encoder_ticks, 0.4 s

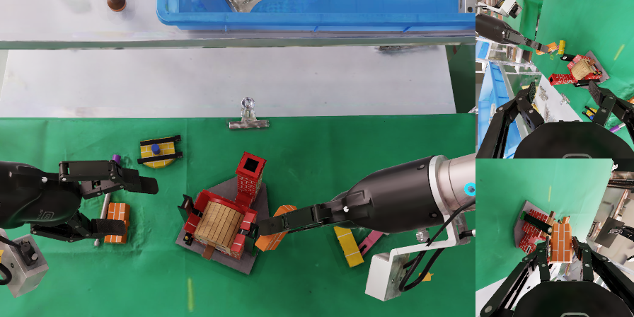R joints 104 -51 -71 58 -59 -81 -91, 395 -41 195, -5 71 -70, -22 67 71, 44. L joints -112 36 82 -49 41 89 74, 401 136 260, 7 -81 -59, -38 52 -76, 92. Camera 249 10 891, 33 1 -94, 2 -100 0
3230,1473,1239,2711,1372,1131,1012,44,772,2458,2986,1494,2509,3063,2888,92

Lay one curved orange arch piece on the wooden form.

3226,1399,1320,2593,1388,1037,538,31,954,2540,2930,1637,2350,3110,2993,92
